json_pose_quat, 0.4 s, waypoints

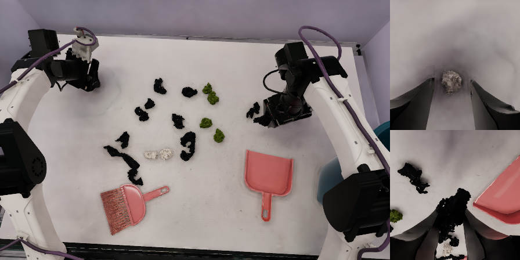R 427 -208 96, 6 -13 -99, -94 -34 -1, 28. L 571 362 31, 55 -25 -79, -43 -91 -1, 48. Camera 147 2 763, 34 1 -94, 4 -100 1
{"right": {"position": [0.427, -0.208, 0.096], "rotation": [0.036, 0.815, -0.575, 0.062], "gripper": 0.028}, "left": {"position": [0.571, 0.362, 0.031], "rotation": [0.067, 0.924, -0.207, 0.313], "gripper": 0.048}}

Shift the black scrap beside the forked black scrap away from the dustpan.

{"right": {"position": [0.427, -0.207, 0.090], "rotation": [0.044, 0.815, -0.576, 0.054], "gripper": 0.023}, "left": {"position": [0.570, 0.364, 0.040], "rotation": [0.068, 0.923, -0.209, 0.317]}}
